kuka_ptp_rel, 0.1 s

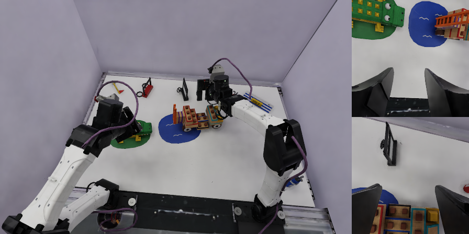R joints 26 111 84 -1 9 5, 507 -77 181, 85 25 -46, 26 -96 -3, 85. L joints -18 51 58 -52 -4 -44, 228 223 235, 69 -14 -71, 30 -84 45, 53. Camera -135 50 882, 56 2 -83, 7 -100 3

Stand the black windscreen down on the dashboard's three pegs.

R: PTP_REL {A1 0.48, A2 3.16, A3 3.86, A4 -0.43, A5 0.39, A6 -0.05}
R: GRIP(85.4)
L: GRIP(53.9)
